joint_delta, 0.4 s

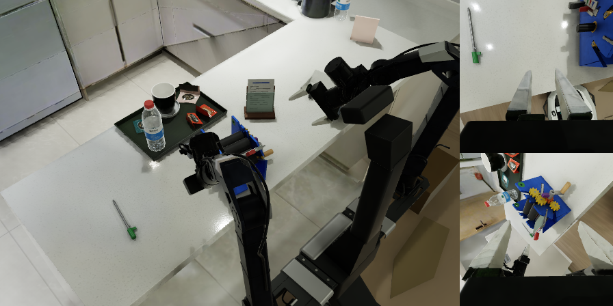R joints 33 84 -55 16 -8 98, 306 -165 251, 63 28 -72, -68 -25 -69, 98. L joints -24 102 -61 14 7 -8, 364 206 173, 52 -11 -85, -21 -98 0, 32. Camera -235 649 1148, 48 -45 -75, -69 -73 0

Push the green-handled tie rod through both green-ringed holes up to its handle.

R500500500500500500501 L600512531460448573501
